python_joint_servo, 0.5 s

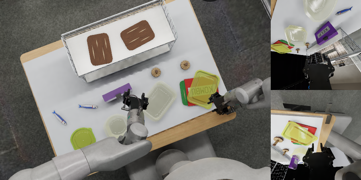R joints 86 58 -148 -113 -148 -18 -14, 197 -221 74, -5 29 -96, -99 -10 3, 29. L joints -67 39 110 -120 85 -23 -58, 353 55 184, 52 -23 -82, 61 77 17, 49. Camera 285 88 1378, 7 -3 -100, -38 -92 0
right.servo_j([1.504, 1.015, -2.590, -1.975, -2.589, -0.317, -0.243])
right.gripper.move(0.029)
left.servo_j([-1.175, 0.689, 1.924, -2.093, 1.475, -0.399, -1.004])
left.gripper.move(0.049)

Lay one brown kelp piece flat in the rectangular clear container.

left.servo_j([-1.176, 0.578, 1.829, -1.963, 1.417, -0.347, -1.071])
left.gripper.move(0.050)
